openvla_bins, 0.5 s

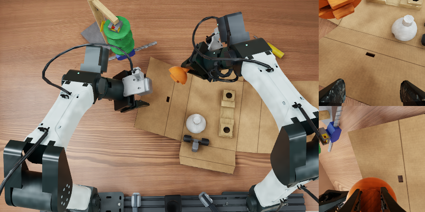R 82 -116 808, -64 5 76, 66 53 52, 22. L -45 -34 813, 74 10 67, 11 96 -26, 50. Camera 890, -5 -32 -95

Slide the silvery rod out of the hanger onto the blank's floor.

136 136 128 147 157 123 0 89 104 136 130 150 103 136
